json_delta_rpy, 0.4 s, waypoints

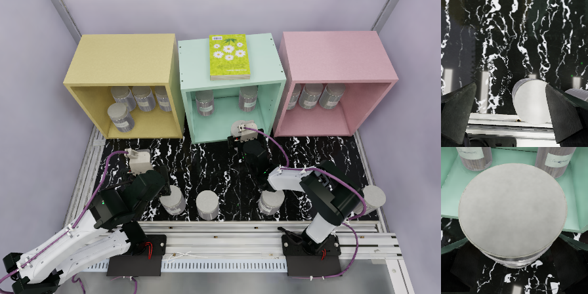R 382 -71 114, 94 22 -25, 24 -97 5, 81. L 172 235 181, 80 1 -61, 5 -100 4, 87. Camera -144 4 974, 49 1 -87, 0 -100 -1

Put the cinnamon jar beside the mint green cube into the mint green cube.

{"right": {"position": {"x": 117.8, "y": 39.5, "z": 2.0}, "rotation": {"roll": 0.5, "pitch": 3.5, "yaw": -5.9}, "grip": 0.57}, "left": {"position": {"x": -72.3, "y": -43.9, "z": -15.2}, "rotation": {"roll": -1.9, "pitch": 2.6, "yaw": 2.9}}}
